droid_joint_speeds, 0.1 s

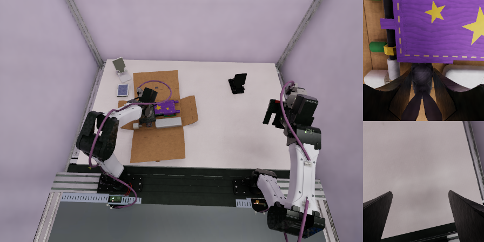R joints -13 49 59 -49 0 -1, 236 -360 232, 76 -16 -62, -21 -98 0, 83. L joints -21 94 53 -24 -14 -28, 326 214 29, 47 9 -88, 19 -98 0, 30. Camera -187 29 930, 49 1 -87, 3 -100 0

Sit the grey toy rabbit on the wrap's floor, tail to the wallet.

[0.00, 0.00, 0.00, 0.00, 0.00, 0.00, 0.04, 0.01, 0.00, 0.00, 0.00, -0.02, 0.01, 0.50]
